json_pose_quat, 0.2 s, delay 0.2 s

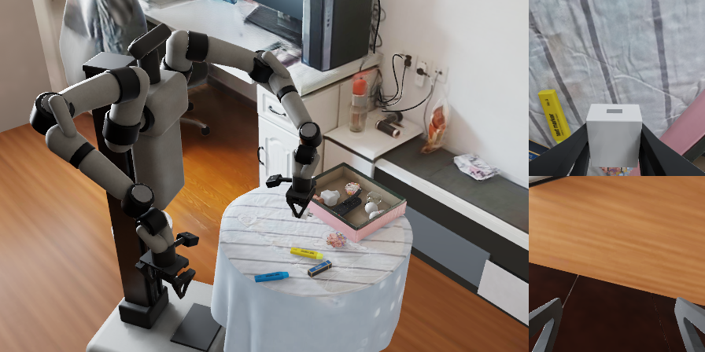R 247 -453 179, -1 0 -100, 98 -22 -1, 89. L 432 53 95, 0 -1 -100, 4 100 -1, 36. Camera 846 -1387 1249, -29 77 -56, 94 35 0
{"right": {"position": [0.247, -0.453, 0.179], "rotation": [0.004, -0.781, -0.625, 0.005], "gripper": 0.089}, "left": {"position": [0.432, 0.053, 0.095], "rotation": [0.001, -0.022, -1.000, 0.004], "gripper": 0.036}}

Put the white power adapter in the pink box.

{"right": {"rotation": [0.004, -0.781, -0.625, 0.006]}, "left": {"position": [0.439, 0.065, 0.104], "rotation": [0.002, 0.008, -1.000, 0.004], "gripper": 0.025}}
